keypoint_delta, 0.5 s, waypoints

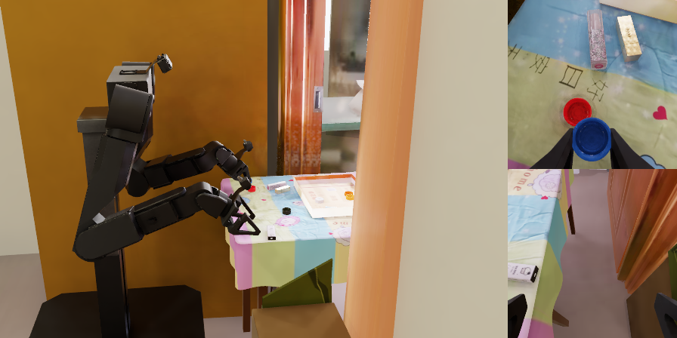R -1 689 1440, 82 56 12, 14 0 -99, 99. L -27 733 1904, 60 74 32, 46 1 -89, 28. Camera 791, 0 34 94, 100 0 0

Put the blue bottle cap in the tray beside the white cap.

R500500500 L571485478499502497508503486
